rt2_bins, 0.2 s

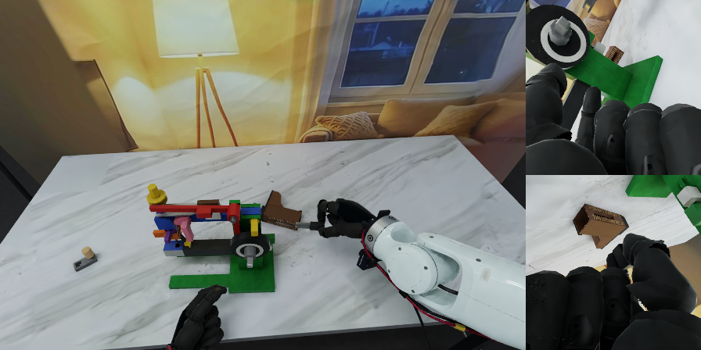R 468 -142 153, 16 85 -51, -98 19 1, 10, tips 22 -135 196, 28 -138 192, -1 -111 118, 8 -116 107, 22 -114 97. L 334 82 119, 72 -54 45, 47 -10 -88, 29, tips -14 137 198, -4 163 191, -10 125 107, -2 127 93, 8 125 80. Camera 77 -4 704, 72 -1 -70, -4 -100 -2

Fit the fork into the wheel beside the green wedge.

0 126 140 130 129 127 138 255 128 128 128 128 128 128 128 128 128 128 128 128 128 128 128 128 128 128 128 128 128 167 128 128 128 128 128 128 128 128 128 128 128 128 128 128 128
